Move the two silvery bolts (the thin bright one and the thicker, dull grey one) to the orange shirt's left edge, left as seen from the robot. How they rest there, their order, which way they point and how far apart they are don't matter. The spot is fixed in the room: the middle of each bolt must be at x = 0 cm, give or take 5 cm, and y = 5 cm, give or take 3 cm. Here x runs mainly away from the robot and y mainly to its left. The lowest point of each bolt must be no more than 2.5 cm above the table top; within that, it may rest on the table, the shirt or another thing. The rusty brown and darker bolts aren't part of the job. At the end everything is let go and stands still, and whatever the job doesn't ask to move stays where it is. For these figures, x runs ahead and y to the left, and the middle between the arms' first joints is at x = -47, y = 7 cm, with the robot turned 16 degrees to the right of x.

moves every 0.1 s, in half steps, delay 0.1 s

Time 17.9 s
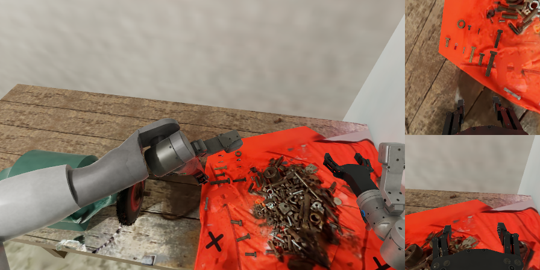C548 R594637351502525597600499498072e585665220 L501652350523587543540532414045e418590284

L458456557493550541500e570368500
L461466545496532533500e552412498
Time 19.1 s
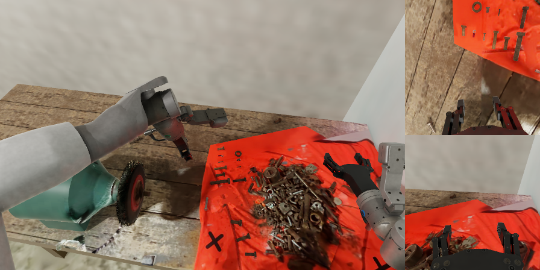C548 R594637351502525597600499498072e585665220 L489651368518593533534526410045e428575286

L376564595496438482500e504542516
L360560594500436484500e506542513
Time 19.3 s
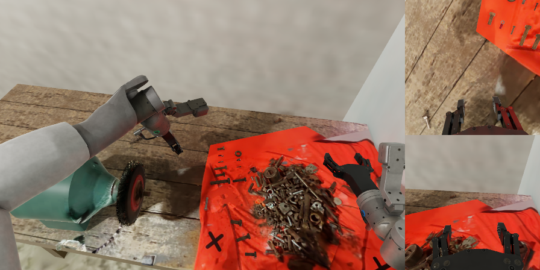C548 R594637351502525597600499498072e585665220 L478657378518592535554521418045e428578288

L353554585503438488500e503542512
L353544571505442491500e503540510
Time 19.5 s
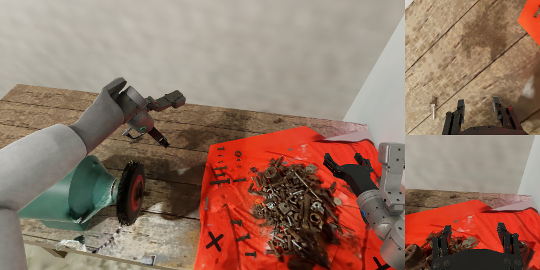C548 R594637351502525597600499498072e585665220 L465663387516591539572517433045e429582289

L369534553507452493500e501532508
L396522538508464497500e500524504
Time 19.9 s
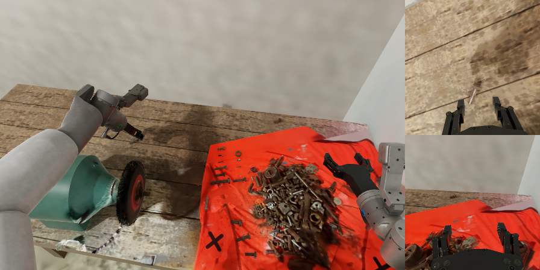C548 R594637351502525597600499498072e585665220 L441668397506588547590516459045e429588290

L496504500
hold
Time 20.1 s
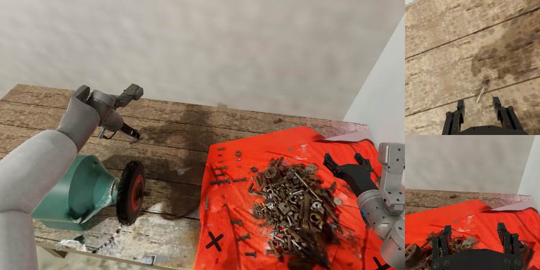C548 R594637351502525597600499498072e585665220 L439668398505588547591516461045e429589290

hold
hold
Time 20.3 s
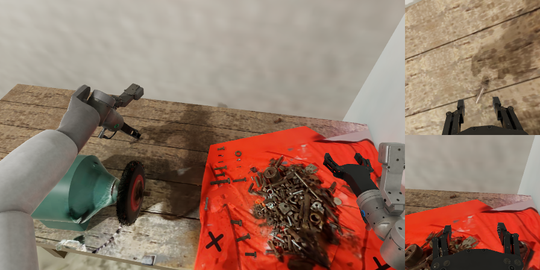C548 R594637351502525597600499498072e585665220 L439668398505588547591516460045e430589291

L503518506498498498492
L503534512496496496492
L503538510496496498493
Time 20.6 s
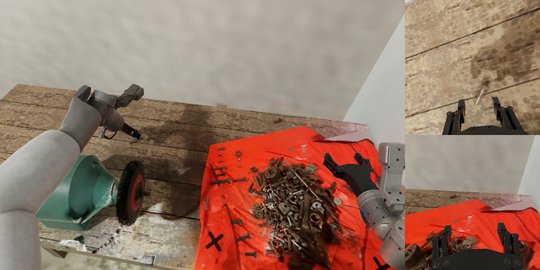C548 R594637351502525597600499498072e585665220 L440670398506588546591514461041e431591292

L501534506
L500526502
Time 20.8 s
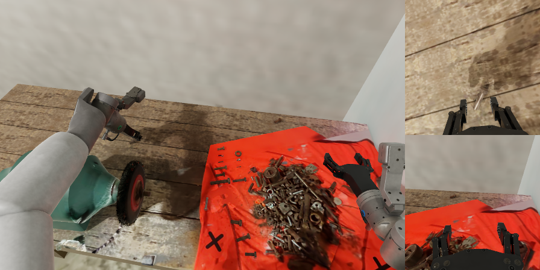C548 R594637351502525597600499498072e585665220 L440674399505589545591514462038e435594293

L500520500
L500514502
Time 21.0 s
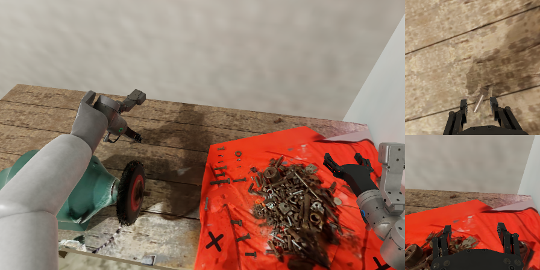C548 R594637351502525597600499498072e585665220 L440676399505589545591514462037e435595293

L502510502
L502506500
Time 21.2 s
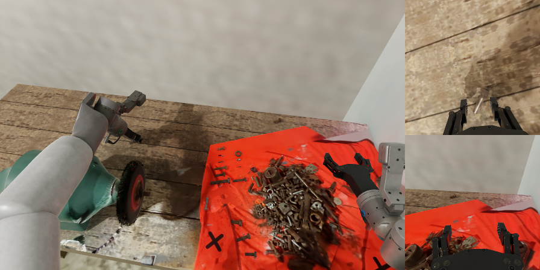C548 R594637351502525597600499498072e585665220 L440678400505589545591514462037e436596294

hold
hold
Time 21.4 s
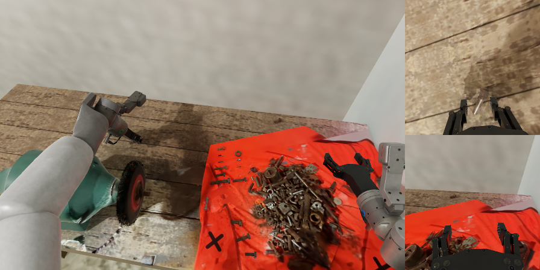C548 R594637351502525597600499498072e585665220 L440678400505589545591514462037e436597294

hold
L502504500500500498492
L502506500500500498492
L500508500500500500484
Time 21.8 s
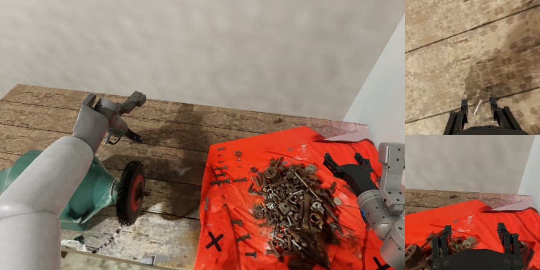C548 R594637351502525597600499498072e585665220 L440678400506589545592513462032e436597294

L500510500500500500484
L498508498498500500484
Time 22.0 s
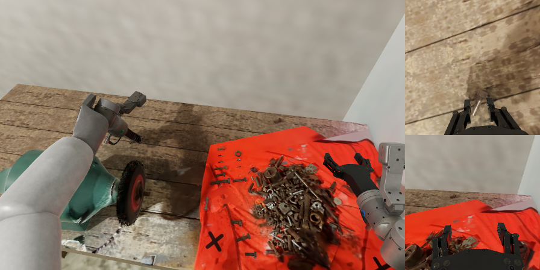C548 R594637351502525597600499498072e585665220 L440678400506589545592513462022e436597294

L498506498498500500488
L496502498500500502490
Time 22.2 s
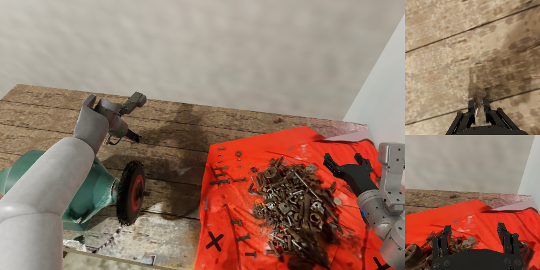C548 R594637351502525597600499498072e585665220 L440679400507589545592513462011e437598294

L498502498500500502493
L500502498500500500493
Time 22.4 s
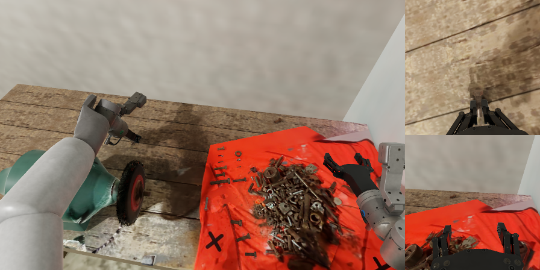C548 R594637351502525597600499498072e585665220 L440679400506589545591513462008e437598294

L500502498500500500495
L500502498500500500495
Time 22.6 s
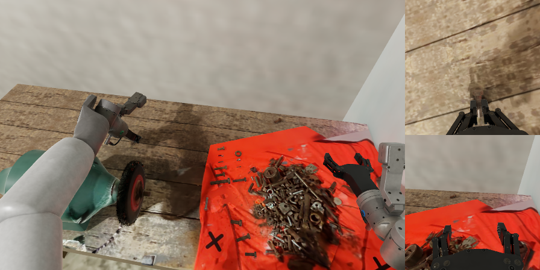C548 R594637351502525597600499498072e585665220 L440679400506589545591513462008e436597294

hold
hold
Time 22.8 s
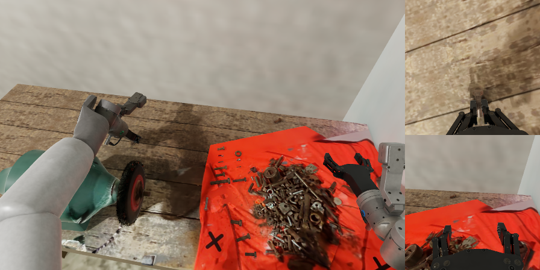C548 R594637351502525597600499498072e585665220 L440679400506589546591514462008e436597294

hold
L510482497
L519464494
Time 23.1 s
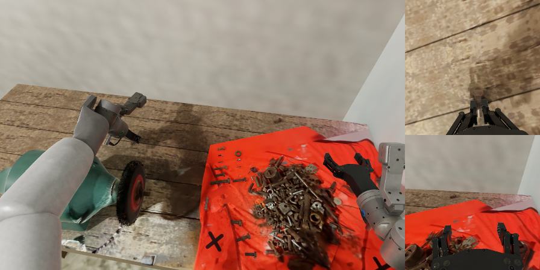C548 R594637351502525597600499498072e585665220 L440679399506589545591514462008e436597294

L557452492500498498492
L589454486500496498492
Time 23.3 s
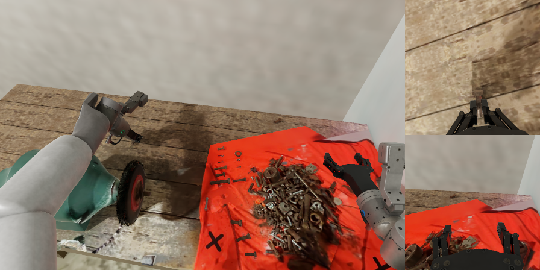C548 R594637351502525597600499498072e585665220 L441677398505589545591514462009e435595293

L617466481500498498492
L622476478500498498492
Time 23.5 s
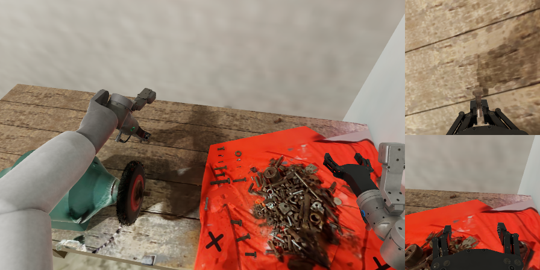C548 R594637351502525597600499498072e585665220 L451673396504590544593513465008e435591293

L626484472500496496492
L623488466
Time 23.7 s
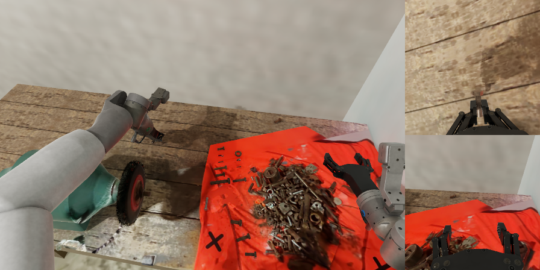C548 R594637351502525597600499498072e585665220 L463671394504590544593513467008e436590293

L613490451502498496492
L606492438502496496492
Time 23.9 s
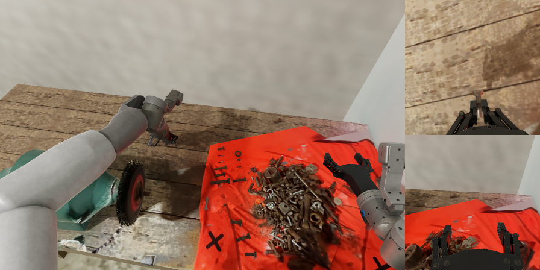C548 R594637351502525597600499498072e585665220 L472671391503590544594512468008e437590294

L579494415501496494492
L559496399501498494492
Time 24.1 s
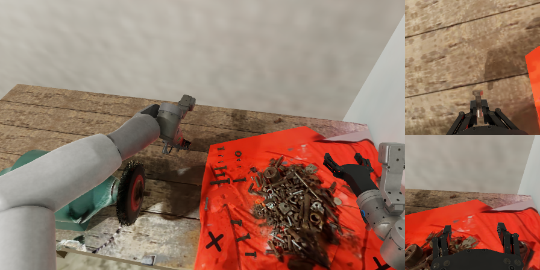C548 R594637351502525597600499498072e585665220 L484670382504590544595510470008e436589293

L544496390501498494492
L548494388501498494492e449512480
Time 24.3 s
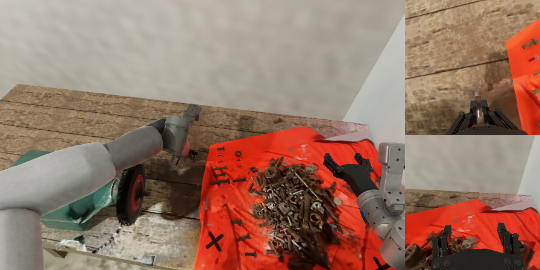C548 R594637351502525597600499498072e585665220 L489671372505589544596509472008e431588291

L548494390503498492492e458522483
L554498387503498490492
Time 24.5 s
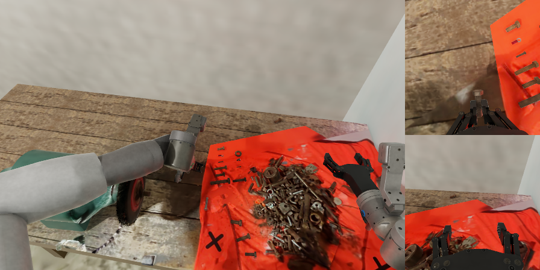C548 R594637351502525597600499498072e585665220 L493670361506589546596507474008e426589289

L552500387503498492492
L552500389503498492492
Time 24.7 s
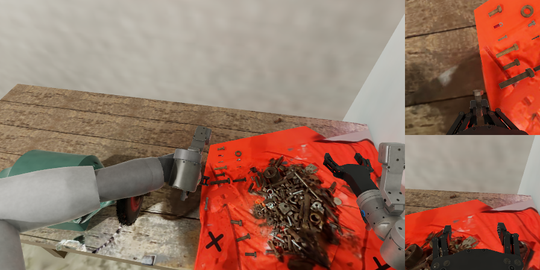C548 R594637351502525597600499498072e585665220 L498670350508588547597504475008e424590288

L545508400501498492492e496524500
L539514413501500494492e502528504
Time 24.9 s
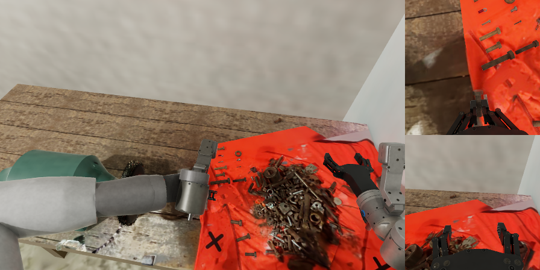C548 R594637351502525597600499498072e585665220 L503671339510587548597502477008e423591287

L527522439
L521526455
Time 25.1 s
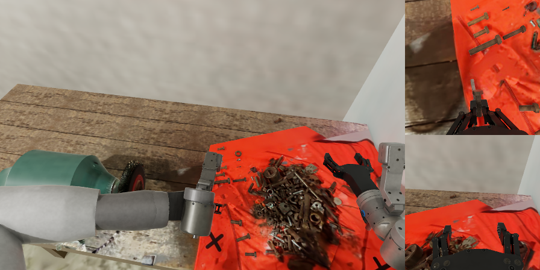C548 R594637351502525597600499498072e585665220 L506672331511587548597500477008e423594288

L511526477
L508524485
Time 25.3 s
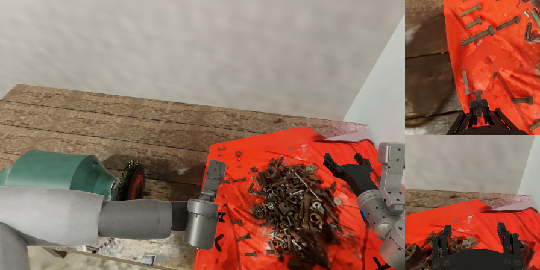C548 R594637351502525597600499498072e585665220 L508675327512587548597500477008e424595288

L503520494
L502518498
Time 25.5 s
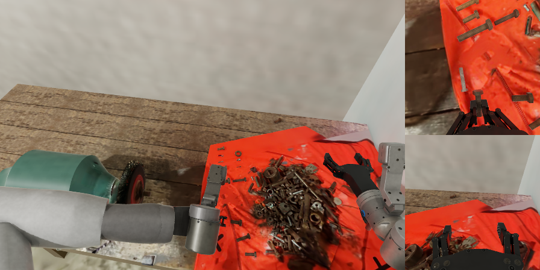C548 R594637351502525597600499498072e585665220 L508677326511587548597500477008e425596289

L502510500
L502504502
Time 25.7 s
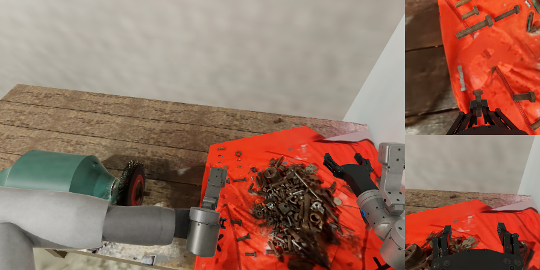C548 R594637351502525597600499498072e585665220 L508678326512587548597500476008e425597289

hold
hold
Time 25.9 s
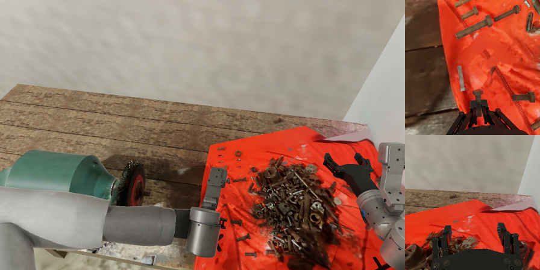C548 R594637351502525597600499498072e585665220 L508678326512587548597500476008e425597289

L500502502500498500516
L500502502500498500516
L500500500500500500513
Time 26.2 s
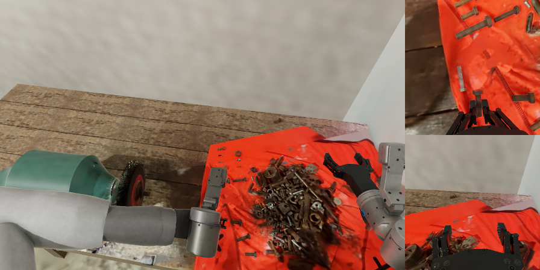C548 R594637351502525597600499498072e585665220 L508679326512587548597500477015e425597289

hold
L500482502
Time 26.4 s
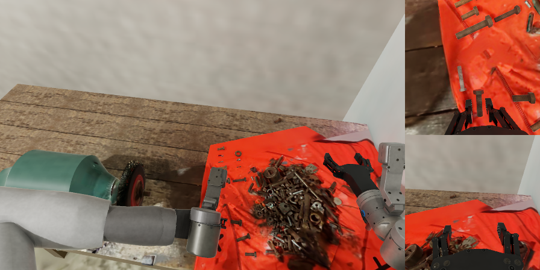C548 R594637351502525597600499498072e585665220 L508679326511587548597500477022e425597289

L500464502
L503432512512500497500
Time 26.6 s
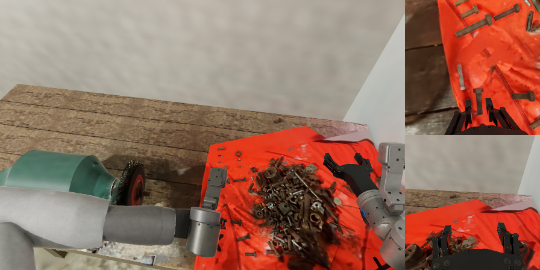C548 R594637351502525597600499498072e585665220 L508677325511587547597500477022e425596289

L504414516523500493500
L506414515525500493500
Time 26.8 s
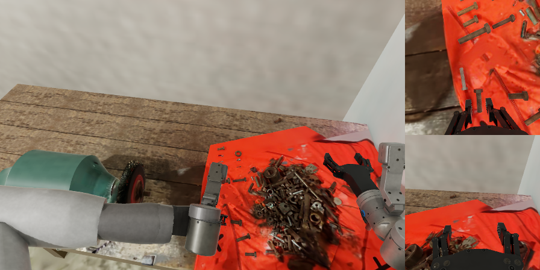C548 R594637351502525597600499498072e585665220 L508671327512585552597500477023e424594288

L506422513523502493500
L505452511516502496500
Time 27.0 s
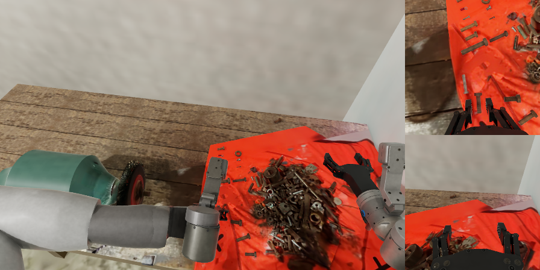C548 R594637351502525597600499498072e585665220 L509663328514580559597500477022e422592287

L501480506
L500494502
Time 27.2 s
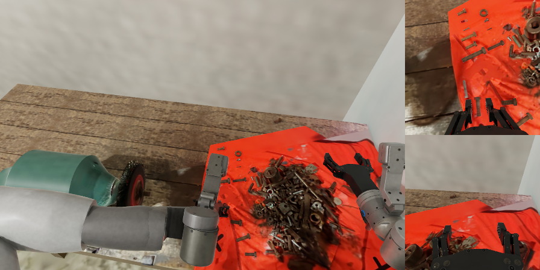C548 R594637351502525597600499498072e585665220 L509659329515577562597500476023e421591287

L500494502
L500496502
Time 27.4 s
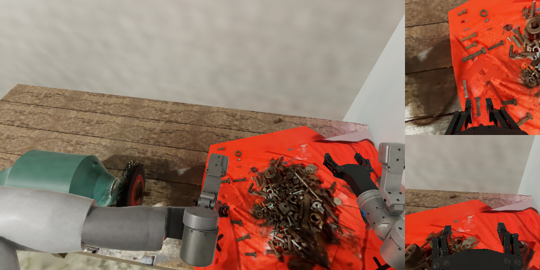C548 R594637351502525597600499498072e585665220 L509659328515577562597500476023e421591287

L500496502
L500496502
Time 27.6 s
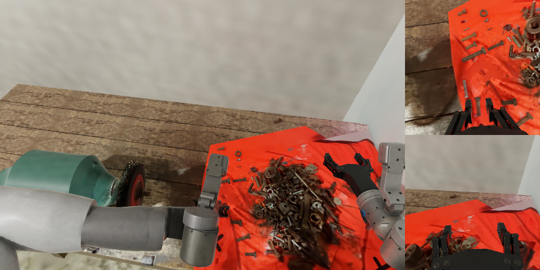C548 R594637351502525597600499498072e585665220 L509659328515577562597500476023e421591287

L500496502
L500496502
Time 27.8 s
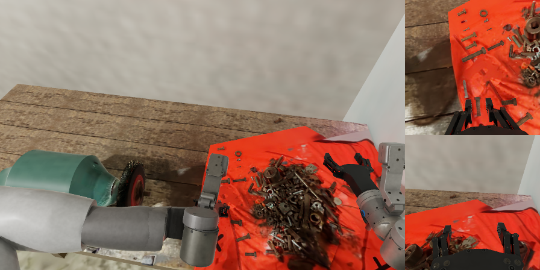C548 R594637351502525597600499498072e585665220 L509659328515577562597500476023e421591287

L500496502
hold
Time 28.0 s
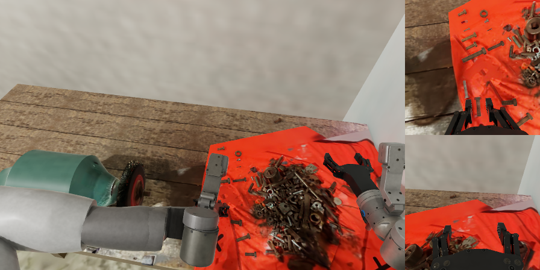C548 R594637351502525597600499498072e585665220 L509659329515577562597500476023e421591287

hold
hold
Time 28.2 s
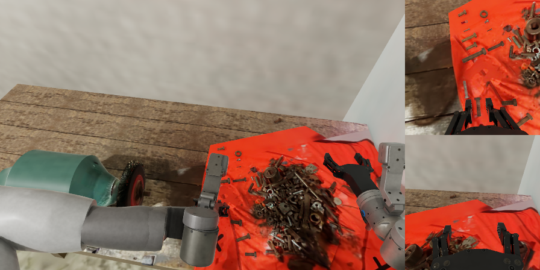C548 R594637351502525597600499498072e585665220 L509659329515577562597500476023e421591287

hold
hold
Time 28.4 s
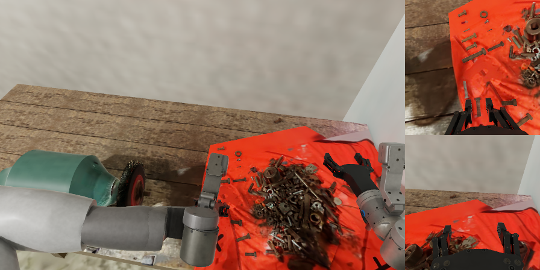C548 R594637351502525597600499498072e585665220 L509659329515577562597500476023e421591287

done
